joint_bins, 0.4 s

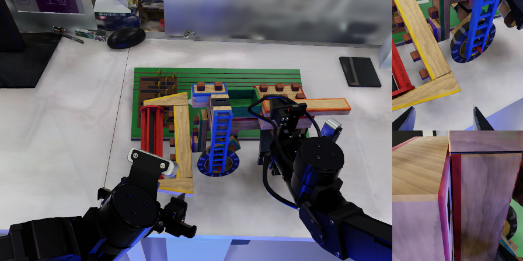R joints 25 85 37 41 9 93, 412 -134 184, 95 28 -16, -16 -1 -99, 79. L joints -60 69 43 -10 -27 -28, 247 40 153, 72 -39 -57, -37 -91 16, 48. Camera -1 -2 701, 57 1 -82, 8 -100 4

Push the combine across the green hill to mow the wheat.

74 181 156 178 82 124 113 128 128 128 128 128 128 143
